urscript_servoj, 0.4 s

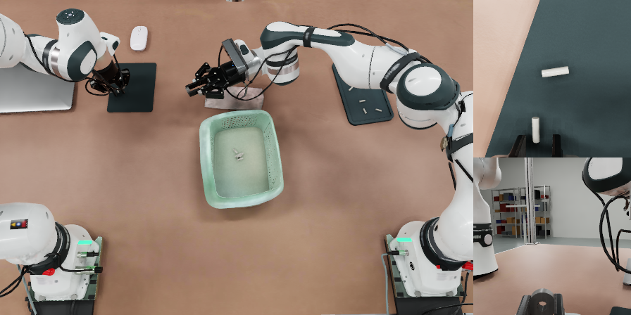R joints 4 87 63 -69 34 129 -121, 463 159 145, -43 90 0, 90 43 -1, 22. L joints 5 27 -14 -126 12 151 -38, 539 438 19, -1 -2 -100, 35 -94 1, 25. Camera -94 18 1035, 35 0 -94, -1 -100 -1
servoj([0.0649, 1.5211, 1.1030, -1.1966, 0.5965, 2.2557, -2.1113]) # right
rq_move(194) # right
servoj([0.0810, 0.4735, -0.2375, -2.2014, 0.2088, 2.6435, -0.6653]) # left
rq_move(185) # left

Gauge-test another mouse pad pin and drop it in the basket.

rq_move(255) # right
servoj([0.0694, 0.4772, -0.2168, -2.2191, 0.2267, 2.6761, -0.6913]) # left
rq_move(186) # left
